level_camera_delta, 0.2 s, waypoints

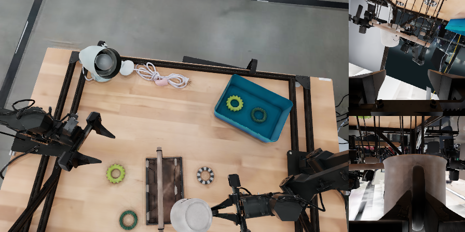R 120 727 -34, -98 15 -14, 14 -1 -99, 9. L -190 697 140, 94 0 -33, 32 28 90, 80. Camera 910, 2 95 33, 100 -2 0

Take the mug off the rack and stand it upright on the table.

R508472491481499497491 L500500500
